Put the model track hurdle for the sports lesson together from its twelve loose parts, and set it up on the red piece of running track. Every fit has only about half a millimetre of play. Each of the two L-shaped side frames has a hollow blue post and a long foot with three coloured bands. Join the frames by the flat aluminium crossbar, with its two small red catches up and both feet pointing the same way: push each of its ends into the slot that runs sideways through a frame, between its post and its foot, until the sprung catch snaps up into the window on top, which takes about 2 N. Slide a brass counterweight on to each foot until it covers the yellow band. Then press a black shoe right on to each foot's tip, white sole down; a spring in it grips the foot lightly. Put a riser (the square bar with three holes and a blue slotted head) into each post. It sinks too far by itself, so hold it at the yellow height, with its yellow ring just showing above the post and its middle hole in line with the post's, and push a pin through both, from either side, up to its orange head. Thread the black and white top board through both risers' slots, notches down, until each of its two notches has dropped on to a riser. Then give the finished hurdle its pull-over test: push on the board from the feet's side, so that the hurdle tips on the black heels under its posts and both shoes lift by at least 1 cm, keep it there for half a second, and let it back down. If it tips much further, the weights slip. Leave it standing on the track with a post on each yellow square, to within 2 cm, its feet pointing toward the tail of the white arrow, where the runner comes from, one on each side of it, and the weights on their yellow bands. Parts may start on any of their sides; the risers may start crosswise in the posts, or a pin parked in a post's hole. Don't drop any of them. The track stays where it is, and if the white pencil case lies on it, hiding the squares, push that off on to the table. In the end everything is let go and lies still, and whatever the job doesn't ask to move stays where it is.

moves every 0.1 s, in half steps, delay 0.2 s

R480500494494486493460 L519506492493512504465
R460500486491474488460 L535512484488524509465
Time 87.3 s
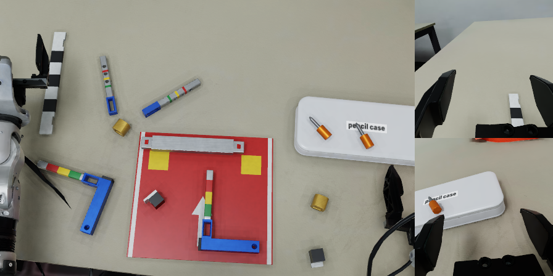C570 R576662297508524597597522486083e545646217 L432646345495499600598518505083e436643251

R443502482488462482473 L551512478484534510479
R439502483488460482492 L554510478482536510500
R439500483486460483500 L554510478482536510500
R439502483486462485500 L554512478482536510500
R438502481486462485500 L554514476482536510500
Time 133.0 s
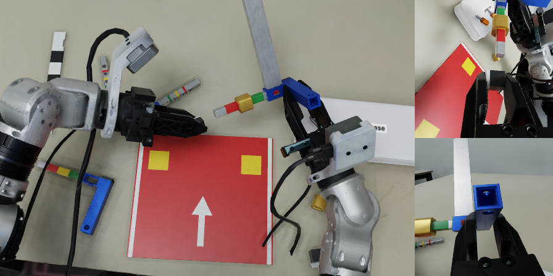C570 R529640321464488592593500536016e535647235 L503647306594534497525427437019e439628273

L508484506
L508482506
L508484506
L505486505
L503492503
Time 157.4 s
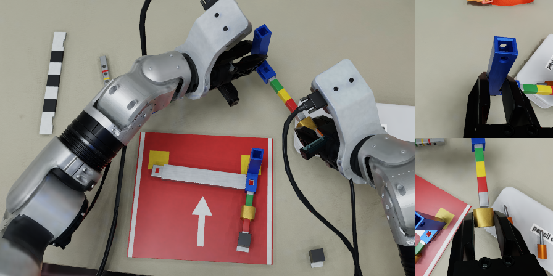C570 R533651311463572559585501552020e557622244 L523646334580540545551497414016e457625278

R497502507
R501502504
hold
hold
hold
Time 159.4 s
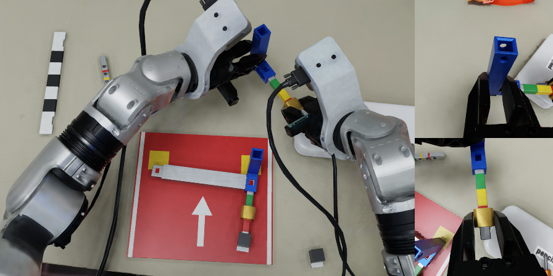C570 R529651319462571559585502552020e553621251 L523646334579541546551497414016e457625278

R492500512
R491502514
R491502514
R491502514
R494502510
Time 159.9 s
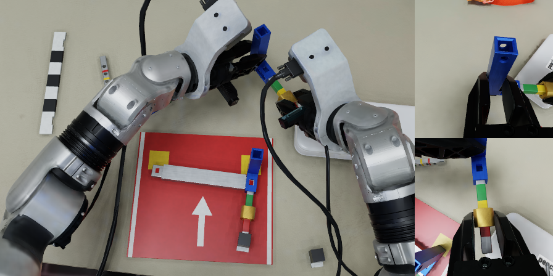C570 R527651321462571559585502552020e551620253 L523646334579541546551497414016e457625278

R497500505
hold
hold
hold
R500500500500500498515
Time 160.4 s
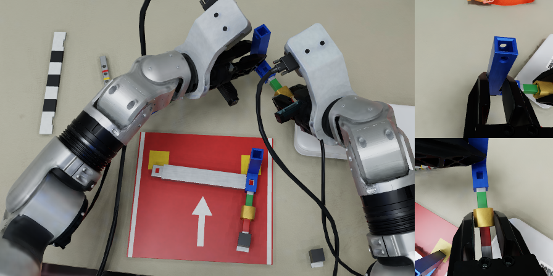C570 R526651323462571559585502552020e549620254 L523647334579541546551497414016e457625278

R500500500500500500515
R505484493500500500513
R511466483
R526456480508504500500
R537454481515508501500
R536472461519512504510
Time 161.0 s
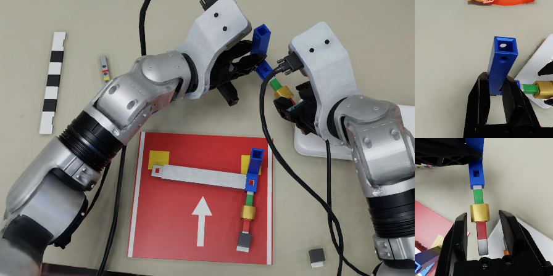C570 R528648322464571560585500552034e551620253 L523646334579541546551497414016e457625278

R529484438520514506510
R516486435518512506505
R510476436520514506500
R513480429518516506500
R514484425515516505500
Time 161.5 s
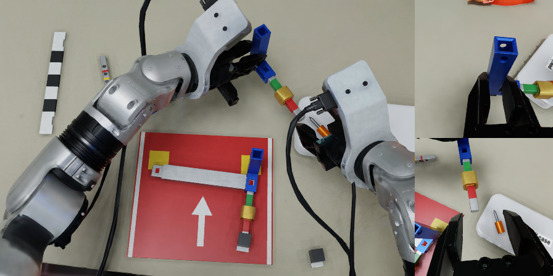C570 R535645311469564570590496543043e558625239 L523646334579541546551497414016e457625278

R512490428515516503500
R510502428513516503500
R509512430509516504500
R506516435511514504500
R504526436509514504500
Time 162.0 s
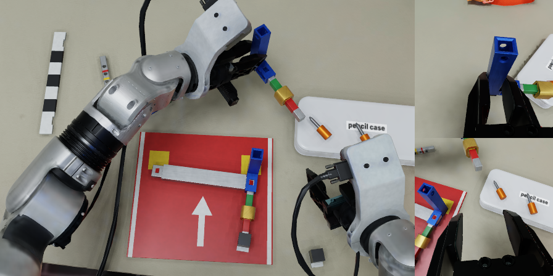C570 R538647294476557579595497531043e558633221 L523646334579541546551497414016e457625278

R504530438509512502500
R503530442508510500500
R501534442508510498500
R500536445506510499500
R496524462504504499500
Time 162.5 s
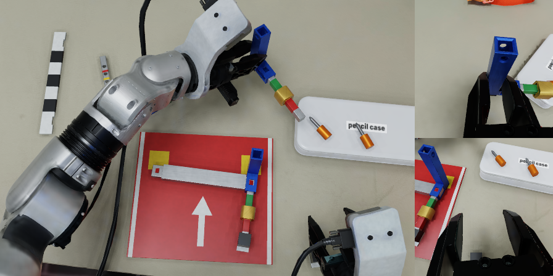C570 R540654280483553583598500520043e552635201 L523646334579541546551497414016e457625278

R495520468502502500500
R495522466500502502500
R496530462
R495524468500502502500
R494520473
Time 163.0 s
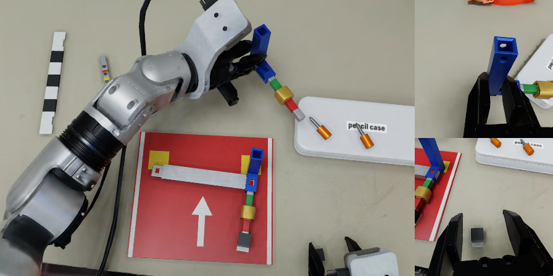C570 R540659272488550586599499515043e546634189 L523646334579541546551497414016e457625278

R494518475498502502500e493480477
R494518475e498480482
R494520475
R494518475497502503500
R493516477495502503500
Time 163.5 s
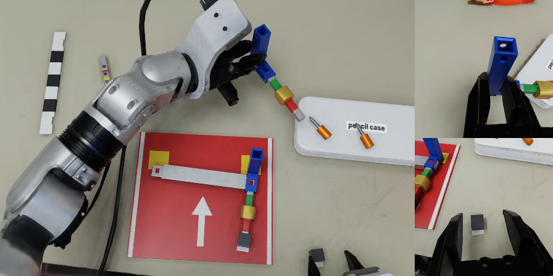C570 R540661269489548587599498514043e543631185 L523646334579541546551497414016e457625278

R492514481495502503500
R493512485495500503500
R493510485
R495510485
R493510485
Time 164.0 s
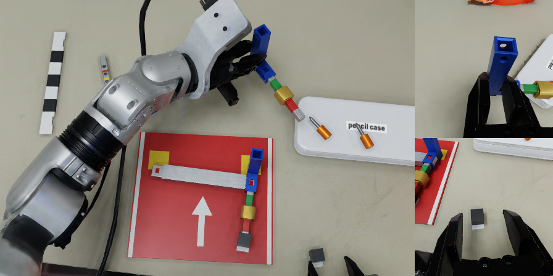C570 R540662267490548587599498512043e542630184 L523646334579541546551497414016e457625278

R493510487
R494506491
R497502495
R497502497
hold
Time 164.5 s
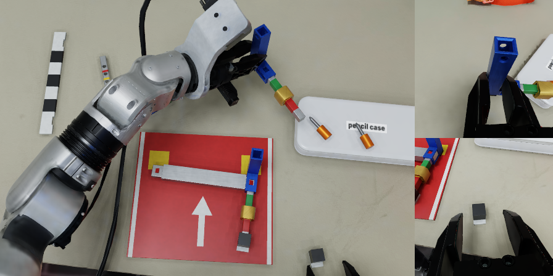C570 R540664266489549586599499512043e542630183 L523646334579541546551497414016e457625278

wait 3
R498514509
R495524515
R496532519498502498500
R496526511
R498522509
